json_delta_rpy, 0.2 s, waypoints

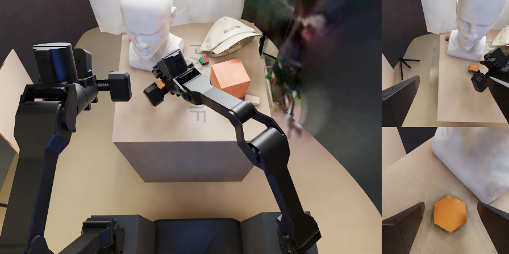R 503 117 41, 56 47 -68, 64 -77 0, 69. L 355 247 273, 77 0 -64, -1 -100 0, 86. Camera -8 24 785, 41 0 -91, -1 -100 -1

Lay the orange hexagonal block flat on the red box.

{"right": {"position": {"x": 1.5, "y": 2.8, "z": -1.4}, "rotation": {"roll": -0.1, "pitch": -0.5, "yaw": 0.6}}, "left": {"position": {"x": -0.1, "y": 0.0, "z": 0.3}, "rotation": {"roll": 0.0, "pitch": -0.1, "yaw": 0.0}}}
